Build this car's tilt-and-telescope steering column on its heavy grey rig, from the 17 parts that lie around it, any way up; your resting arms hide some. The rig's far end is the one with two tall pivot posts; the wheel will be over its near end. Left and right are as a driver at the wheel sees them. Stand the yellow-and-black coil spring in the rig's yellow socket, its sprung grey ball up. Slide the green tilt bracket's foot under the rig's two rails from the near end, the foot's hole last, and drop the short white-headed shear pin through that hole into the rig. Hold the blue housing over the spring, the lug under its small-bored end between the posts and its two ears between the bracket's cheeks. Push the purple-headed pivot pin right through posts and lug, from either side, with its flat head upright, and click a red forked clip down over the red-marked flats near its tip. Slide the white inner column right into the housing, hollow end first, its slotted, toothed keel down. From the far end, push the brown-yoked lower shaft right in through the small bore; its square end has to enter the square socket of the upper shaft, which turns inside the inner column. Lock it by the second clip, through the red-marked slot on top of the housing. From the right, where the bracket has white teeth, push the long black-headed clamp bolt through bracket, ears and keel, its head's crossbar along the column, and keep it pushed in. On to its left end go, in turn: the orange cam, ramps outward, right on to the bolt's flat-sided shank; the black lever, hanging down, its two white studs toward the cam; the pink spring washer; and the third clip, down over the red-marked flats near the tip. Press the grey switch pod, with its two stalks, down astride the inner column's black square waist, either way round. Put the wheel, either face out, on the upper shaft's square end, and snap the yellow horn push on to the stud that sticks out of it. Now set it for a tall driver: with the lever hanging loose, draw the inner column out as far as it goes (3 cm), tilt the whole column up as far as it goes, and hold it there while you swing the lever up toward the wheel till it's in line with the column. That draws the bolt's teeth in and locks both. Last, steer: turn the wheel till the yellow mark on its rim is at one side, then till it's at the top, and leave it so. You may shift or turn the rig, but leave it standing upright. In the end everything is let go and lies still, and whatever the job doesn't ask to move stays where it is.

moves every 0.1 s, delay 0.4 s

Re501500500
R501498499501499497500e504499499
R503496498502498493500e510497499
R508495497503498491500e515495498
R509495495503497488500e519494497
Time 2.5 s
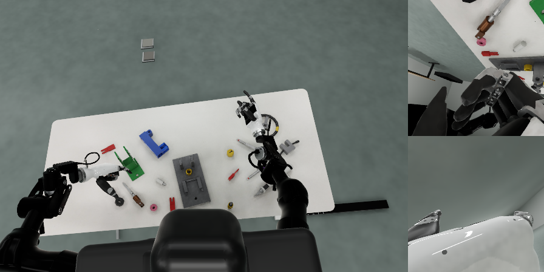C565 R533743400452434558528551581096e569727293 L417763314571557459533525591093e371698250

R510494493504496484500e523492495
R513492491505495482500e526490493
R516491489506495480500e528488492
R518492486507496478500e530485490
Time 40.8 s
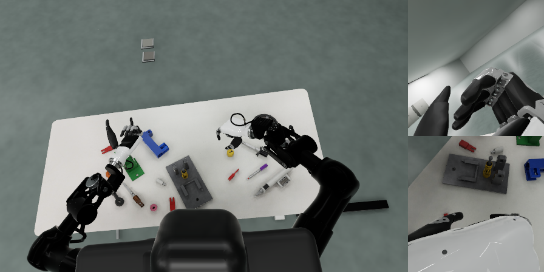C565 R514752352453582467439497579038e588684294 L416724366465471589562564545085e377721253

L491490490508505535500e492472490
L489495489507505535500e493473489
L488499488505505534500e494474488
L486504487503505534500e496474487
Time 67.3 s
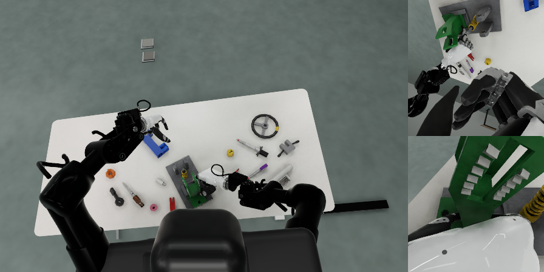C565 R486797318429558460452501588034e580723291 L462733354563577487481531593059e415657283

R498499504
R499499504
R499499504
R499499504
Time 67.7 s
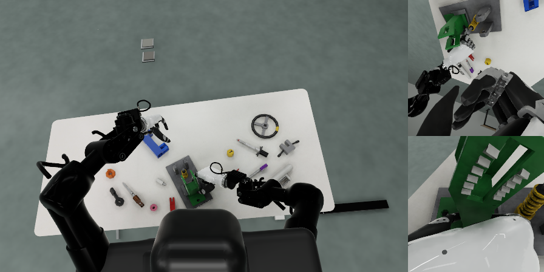C565 R485797320429558460452501588034e578724291 L462733354563577487481531593059e415657283

R499499504
R499499503
R499499503
R499499502
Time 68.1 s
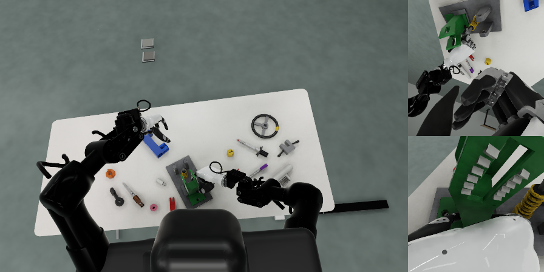C565 R484797320429558460452501588034e578724291 L462733354563577487481531593059e415657283

R500499502
R500499502
hold
R500500500
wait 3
R500500500500500500528
R500500500500500500528
R500500500500500500521
R501501499500500500506
hold
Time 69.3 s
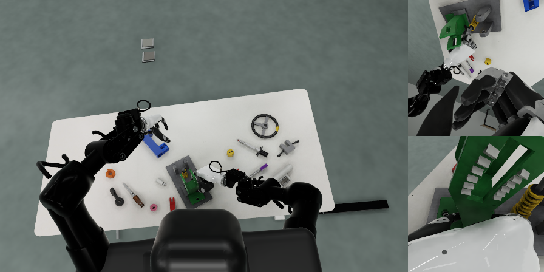C565 R484796321429558460452501588034e577724292 L462733354563577487481531593059e415657283

hold
hold
R510493504
R520485510
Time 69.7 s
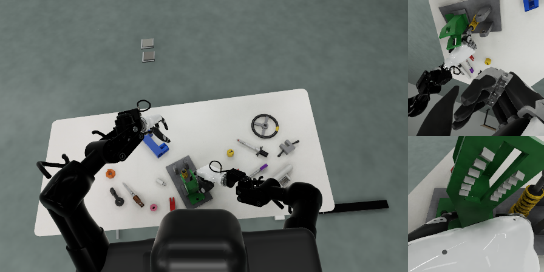C565 R484796321428558461452500588053e578723292 L462733354563577487481531593059e415657283

R530475519
R535471521
R539470522
R539470520
R540469520
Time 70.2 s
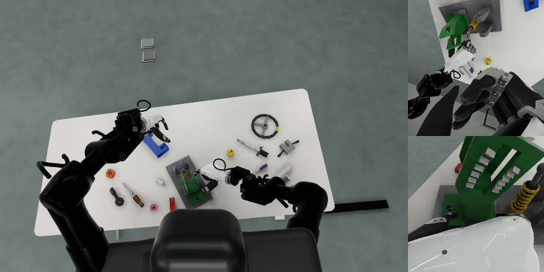C565 R491791324429558460452501587053e583719291 L462733354563577487481531593059e415657283

R540469520
R540469520
R540469521
R539469521
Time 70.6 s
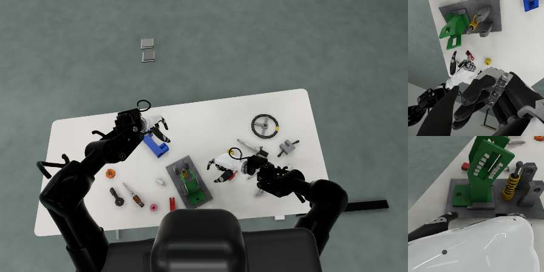C565 R507779331429558460451501587053e593708288 L462733354563577487481531593059e415657283

R538470520
R522482513
R507493506
R499498500
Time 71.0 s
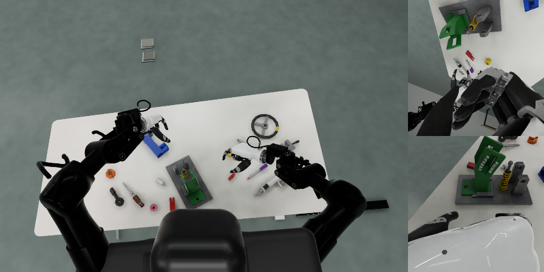C565 R523767337429558460451501587053e599700284 L462733354563577487481531593059e415657283

R499498501
R499498501
R499498501
hold
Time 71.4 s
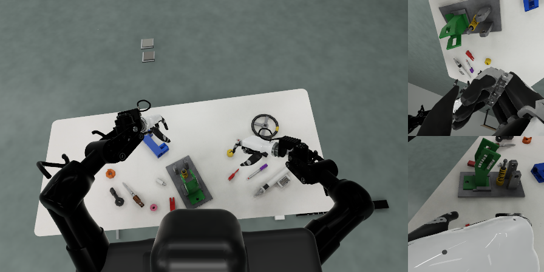C565 R529762340429558461452500588053e601696283 L462733354563577487481531593059e415658283

hold
L498502502e499502501
L493509509503500500500e497507504
L486520517506501500500e493513507
L479531521508501500500e490519510
L474540521509503500500e487525511
L472547517510506501500e484530511
L472553509510510501500e483534510
L475559497509514502500e482536508
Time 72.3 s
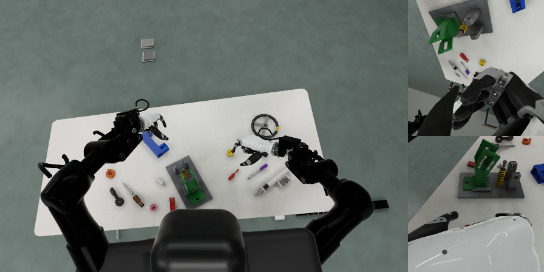C565 R529762340429558461452500588053e600696283 L457740361562578493483522596059e413662285

L479562484508518502500e482538505
L484563469505521501500e482537502
L487562457503523501500e483536499
L491557448501523501500e485533497
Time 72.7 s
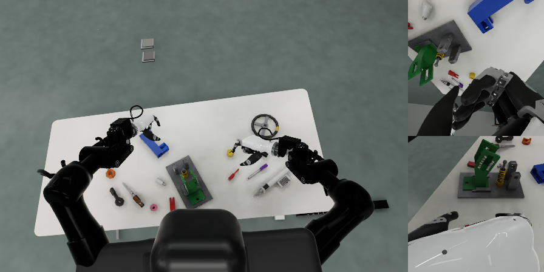C565 R529762340429558461452500588053e600696283 L447759366559580497499504600059e407674289

L494550443498522500500e487529495
L496540445497519498500e489524495
L495529455497514498500e492518495
L496517472498508499500e495511497
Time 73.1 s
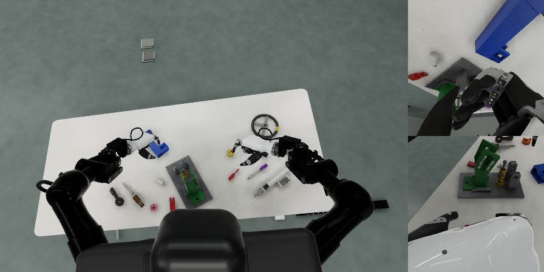C565 R529762340429558461452500588053e600696283 L443782350554583483534497594059e401688290

L497507490e497505498
L498502498
hold
hold
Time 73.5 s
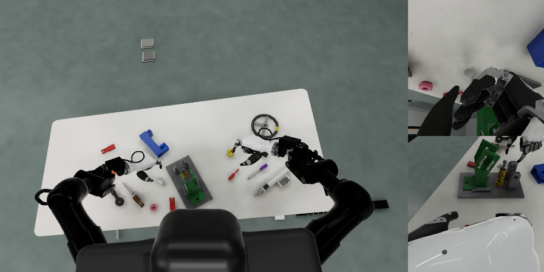C565 R529762340429558461452500588053e600696283 L442794332550581468554499584059e398695288

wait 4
L503505497500499501484
L506510495500497502484
L509512493500497501494
L510511494
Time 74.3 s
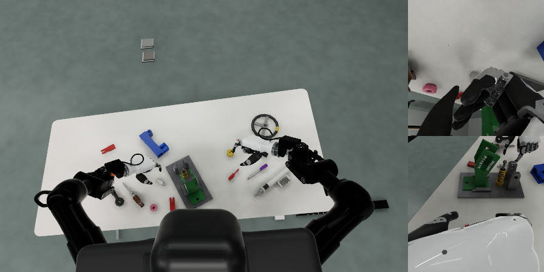C565 R529762340429558461452500588053e600696283 L441795332550581468554499584059e397696288

L509512494
L508510495
L506508496
L504506498500500500477e496507497
